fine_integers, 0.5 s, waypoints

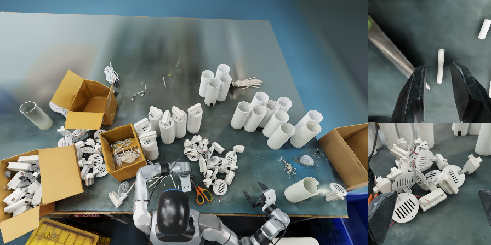R 167 -357 181, 84 46 -29, 46 -88 -6, 82. L 249 -31 12, -1 1 -100, -20 98 1, 22. Camera -82 -12 1123, 54 -1 -84, 2 -100 3
16699,-35675,18119,-22294,-4958,-16350,8220,24920,-3144,1245,3143,-31198,-103,2191

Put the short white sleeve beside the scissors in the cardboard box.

16697,-35674,18122,-22295,-4959,-16350,8220,24899,-3197,1149,3181,-31075,-117,0
